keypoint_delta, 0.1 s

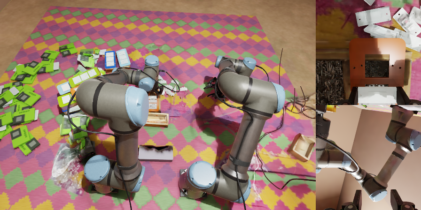R 296 817 628, -87 -19 -45, 38 31 -87, 44. L -17 987 711, 1 100 -1, 100 -1 1, 56. Camera 1062, 2 84 55, 100 -2 0

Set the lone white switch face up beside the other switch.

R500500500500500500500500500 L501502500459500500541499501
